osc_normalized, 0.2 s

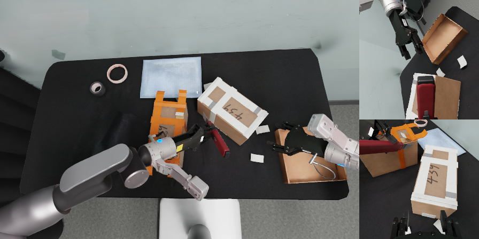R 429 -234 220, 41 71 -57, 87 -50 0, 53. L 438 -42 223, 37 -81 -46, -58 18 -79, 28. Camera 288 -4 863, 28 9 -96, 2 -100 -8

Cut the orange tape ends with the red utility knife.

[0.000, 0.000, 0.000, 0.000, 0.000, 0.000, -0.51, 0.130, 0.049, 0.125, -0.289, 0.173, 0.290, 1.00]
